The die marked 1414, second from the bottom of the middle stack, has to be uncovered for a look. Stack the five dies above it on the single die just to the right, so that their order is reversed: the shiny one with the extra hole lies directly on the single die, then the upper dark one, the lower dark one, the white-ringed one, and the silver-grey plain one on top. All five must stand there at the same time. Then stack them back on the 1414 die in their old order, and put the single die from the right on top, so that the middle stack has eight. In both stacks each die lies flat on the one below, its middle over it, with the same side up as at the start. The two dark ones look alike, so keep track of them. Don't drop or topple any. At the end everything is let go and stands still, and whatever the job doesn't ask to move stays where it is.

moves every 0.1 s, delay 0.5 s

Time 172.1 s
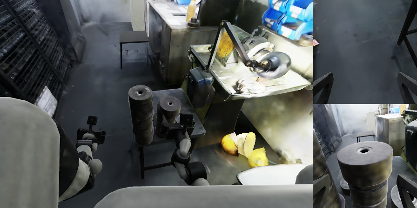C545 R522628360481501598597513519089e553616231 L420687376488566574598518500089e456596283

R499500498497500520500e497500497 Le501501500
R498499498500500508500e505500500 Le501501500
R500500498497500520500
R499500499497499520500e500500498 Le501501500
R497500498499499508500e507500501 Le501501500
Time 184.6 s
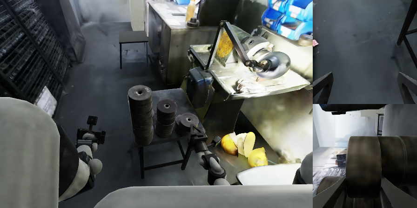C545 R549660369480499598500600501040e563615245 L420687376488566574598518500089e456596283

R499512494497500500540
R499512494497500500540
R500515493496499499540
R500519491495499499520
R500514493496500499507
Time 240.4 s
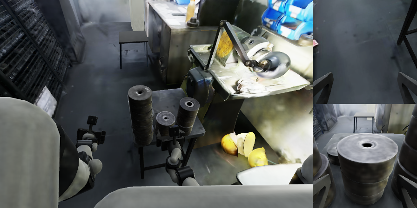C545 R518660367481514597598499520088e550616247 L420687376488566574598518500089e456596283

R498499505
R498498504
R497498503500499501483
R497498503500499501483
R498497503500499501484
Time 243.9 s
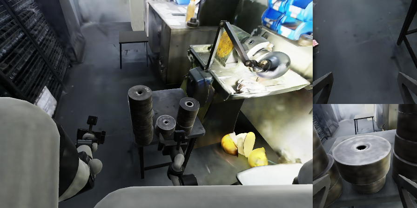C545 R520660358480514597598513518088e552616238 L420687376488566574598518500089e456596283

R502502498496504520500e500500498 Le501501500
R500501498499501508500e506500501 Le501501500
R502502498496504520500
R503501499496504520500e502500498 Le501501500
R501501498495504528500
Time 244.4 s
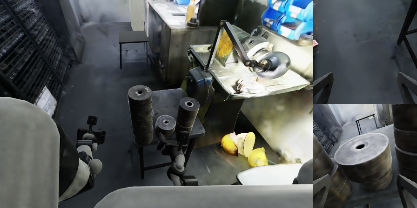C545 R520660358480514597592536514088e553616237 L420687376488566574598518500089e456596283

R502502498496503520500e501500497 Le501501500
R500500498495504528500
R502502498496503520500e500500497 Le501501500
R501501498498502508500e506500500 Le501501500
R502501498496504520500
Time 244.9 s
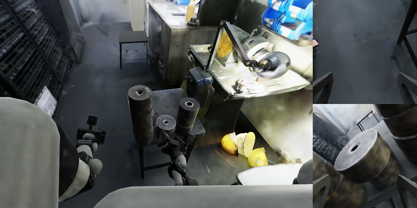C545 R520660358480514597575566506088e553616237 L420687376488566574598518500089e456596283

R501502499496503520500e503500498 Le501501500
R502500499496504528500
R502502498496503520500e501500497 Le501501500
R502500499495504528500
R502500500504503522500
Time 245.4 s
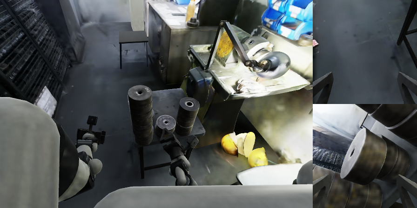C545 R520660357481514597548588497088e553616236 L420687376488566574598518500089e456596283

R502498502515502511500
R499504499510500502500
R502505499
R502499501
R503499501
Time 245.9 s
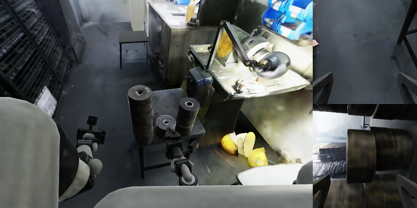C545 R520659358479512597506599490088e553616235 L420687376488566574598518500089e456596283

R503500500
R503500500
hold
hold
hold
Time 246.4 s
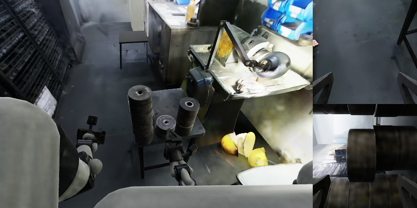C545 R519660357479501598500600499089e551616236 L420687376488566574598518500089e456596283

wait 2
R499500507499500500487
R498499514499501500487
R499498518500501500492
R497498517
R498500511500500500460
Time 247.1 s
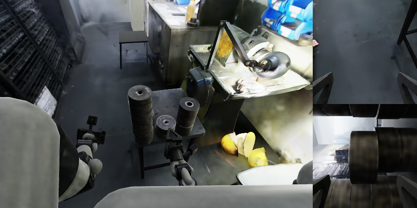C545 R520660358480500598500600500089e551616237 L420687376488566574598518500089e456596283

R498501508500500500460
R499501504500500500466
R499498503501499500486
R499498503501500500487
R499498502501500500486
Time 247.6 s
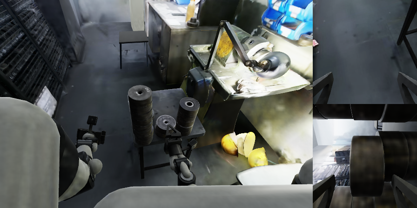C545 R520658364481500598500600500068e550616241 L420687376488566574598518500089e456596283

R498488507
R497479512
R498483510
R499486508
R500487507504500500490
R499487507504500500490
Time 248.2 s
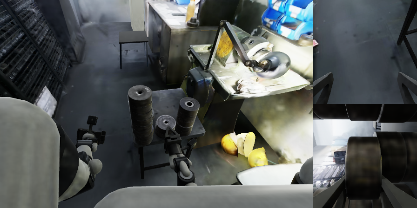C545 R519660364481502598500600498041e550616242 L420687376488566574598518500089e456596283

R499487507504500500490
R499487507504500500490
R499487507503500501490
R499488507503500501490
R500488507503500501490
R499489506503500501490
R499489505503500501490
R499489505503500501490
R499490505503500501490
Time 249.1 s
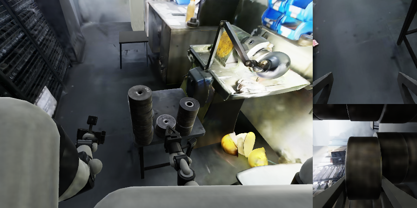C545 R519659365481505598501600495041e550616242 L420687376488566574598518500089e456596283

R499490505503500500490
R500491504
R499492503
R499492503
R499493503
R500494503
R500496502
R500497501
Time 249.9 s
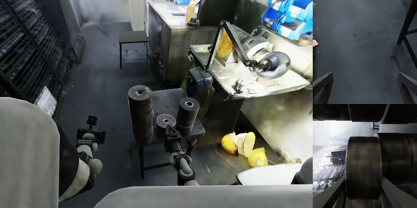C545 R519658366480505598501600496041e550616243 L420687376488566574598518500089e456596283

R500498501
hold
hold
hold
R500495499
R500490498
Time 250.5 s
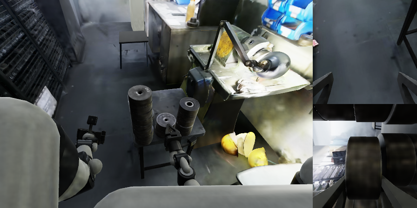C545 R519657366480503598501600497041e550616243 L420687376488566574598518500089e456596283

R501479491
R501489489e508501487 Le501501500
R502490484
R504487476496499499490
R506474469497500500490
R504462477
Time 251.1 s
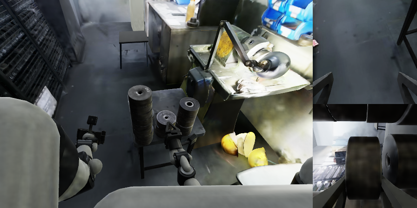C545 R519652367481501598500600499041e551616241 L420687376488566574598518500089e456596283

R502458487
R504459494497499499490
R507461497497500498490
R519480502497500498490
R528495508
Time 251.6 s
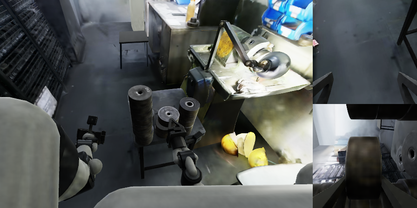C545 R521637359481500598500600500041e554616232 L420687376488566574598518500089e456596283

R529506508497499498490
R532510509497500498490
R532508510
R529506511
R527510510e521498509
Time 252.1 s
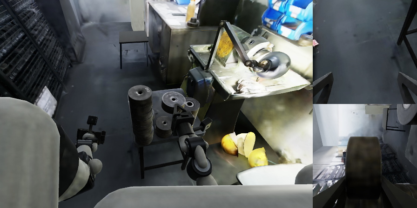C545 R524615360480499598499600500041e557615230 L420687376488566574598518500089e456596283

R523513508e520497507
R519513506
R517511505
R516507505
R513504504
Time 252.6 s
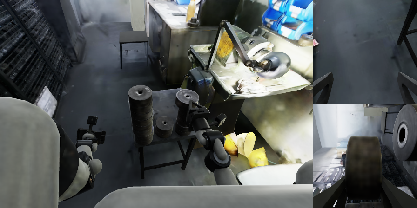C545 R540617366481501598499600499041e563615234 L420687376488566574598518500089e456596283

R510505503
R507509502
R508512502
R509513502e511498503
R509511503e512497503
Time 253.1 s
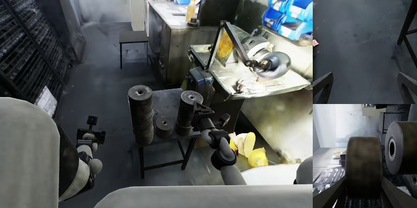C545 R545620368480502598499600498041e568615236 L420687376488566574598518500089e456596283

R509507503
R508503502
R508502501
R509502501
R509503501
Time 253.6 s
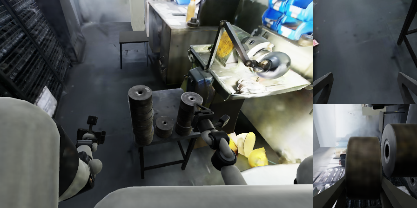C545 R546623369480502598499600498041e569614237 L420687376488566574598518500089e456596283

R509503501
R508502500
R505501500
hold
hold
hold
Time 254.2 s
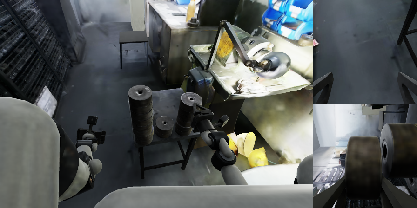C545 R546624370479502598499600498041e570614238 L420687376488566574598518500089e456596283

R503502501
R505504501
R505510501
R502515500
R499516498
R499514497
R498513496
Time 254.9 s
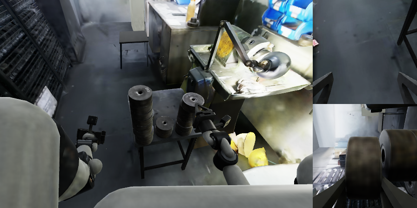C545 R548625370480502598500600498041e571614238 L420687376488566574598518500089e456596283

R499516494
R499515494
R499515494497500499490
R499515495497500499490
R499514495497500499490
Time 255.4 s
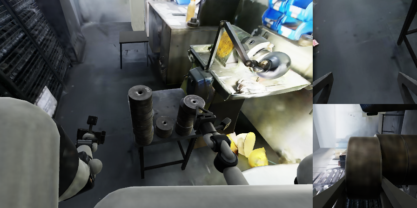C545 R550629370481501598500600499041e571614238 L420687376488566574598518500089e456596283

R498515495496500500490
R499515495496500500490
R499514495496500500490
R499514495496500500490
R499513495496500500490
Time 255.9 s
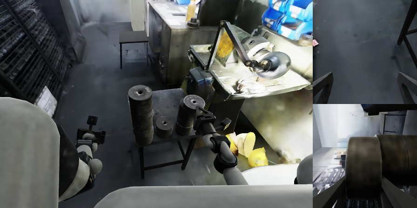C545 R550629370481499598500600501041e571614238 L420687376488566574598518500089e456596283

R499513495497500500490
R499512496497500499540
R500512496497500499540
R501515496495500499540
R501520496494500499520
R501515497496500500507
R501511498
R500507498
R500503499
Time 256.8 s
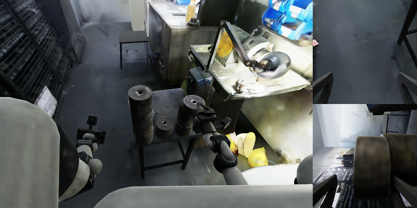C545 R549627370481497598500600503076e571614238 L420687376488566574598518500089e456596283

R501500492
R502499487
R502498485
R503498490
R502499492
